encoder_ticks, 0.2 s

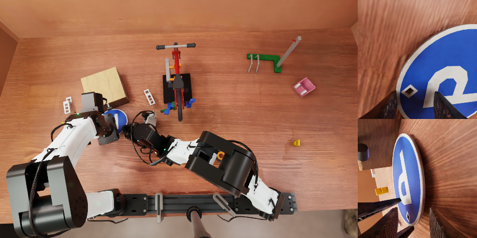R joints 62 130 64 38 0 90, 272 240 30, 44 77 -46, -22 -40 -89, 30. L joints 9 90 43 -34 -1 -96, 265 296 29, 16 4 -99, 95 27 16, 36. Camera 60 23 786, 32 2 -95, -1 -100 -2
2752,3526,2780,2479,2052,3074,30,2152,3076,2539,1661,2042,951,36

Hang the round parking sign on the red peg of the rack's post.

2748,3537,2786,2478,2046,3070,30,2152,3076,2539,1661,2041,951,36
